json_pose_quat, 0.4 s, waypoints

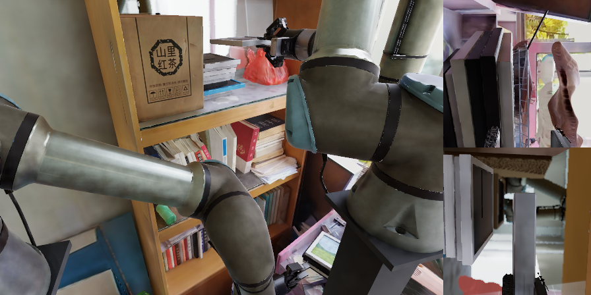R 539 -263 873, 95 30 -5, 4 3 100, 16. L 254 -382 113, 23 -97 -1, 0 -1 100, 42. Camera -234 60 967, 84 -21 -49, -24 -97 0
{"right": {"position": [0.539, -0.263, 0.873], "rotation": [0.412, 0.426, 0.586, 0.553], "gripper": 0.016}, "left": {"position": [0.254, -0.382, 0.113], "rotation": [0.697, 0.707, 0.082, 0.081], "gripper": 0.042}}

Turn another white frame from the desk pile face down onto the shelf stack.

{"right": {"position": [0.540, -0.250, 0.865], "rotation": [0.398, 0.410, 0.590, 0.570], "gripper": 0.000}, "left": {"position": [0.234, -0.408, 0.096], "rotation": [0.698, 0.707, 0.092, 0.072]}}
